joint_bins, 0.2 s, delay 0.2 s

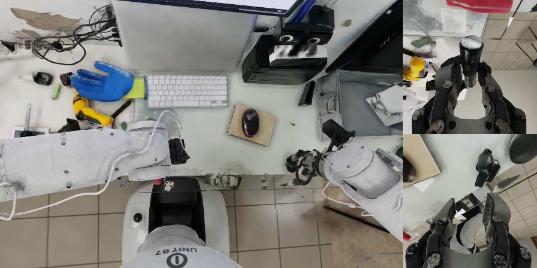R joints -91 56 72 -129 88 32 21, 279 -382 118, 7 -5 -100, -62 -79 0, 45. L joints -30 -69 28 -111 -17 -5 -79, 283 115 111, -12 25 -96, -99 -11 10, 22. Camera 303 1 757, 10 -12 -99, -2 -99 12

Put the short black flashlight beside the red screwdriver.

128 128 128 128 128 128 128 96 131 115 125 144 109 150 128 0
